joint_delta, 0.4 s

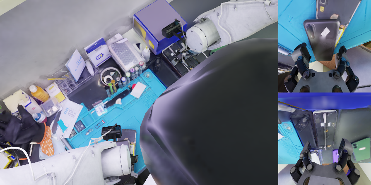R joints -130 48 97 -111 54 22 17, 377 -342 60, 20 -1 -98, -5 -100 0, 96. L joints -20 -71 51 -125 -54 40 -9, 209 103 21, -1 -6 -100, -50 -86 6, 94. Camera 159 64 906, 24 -19 -95, -63 -78 0

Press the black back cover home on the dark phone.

L494492505502496496504461
